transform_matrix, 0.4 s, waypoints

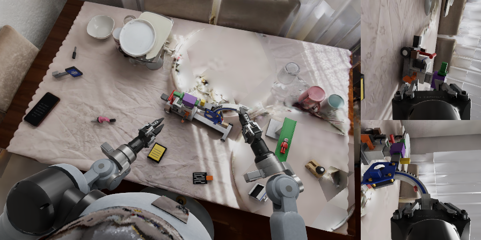R 484 -55 231, 67 74 -4, 6 0 100, 20. L 344 200 126, 93 -20 -31, 34 15 93, 37. Camera 100 -12 1011, 31 16 -94, 46 -89 0
right matrix: -0.742 0.061 0.668 0.484 0.669 0.002 0.743 -0.055 0.044 0.998 -0.042 0.231; gripper: 0.020
left matrix: 0.137 0.345 0.929 0.344 0.969 0.149 -0.198 0.200 -0.206 0.927 -0.313 0.126; gripper: 0.037

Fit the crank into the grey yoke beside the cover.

right matrix: -0.742 0.062 0.668 0.484 0.669 0.002 0.743 -0.055 0.044 0.998 -0.043 0.231; gripper: 0.009
left matrix: -0.013 0.405 0.914 0.323 0.974 0.211 -0.079 0.250 -0.225 0.890 -0.398 0.126; gripper: 0.038
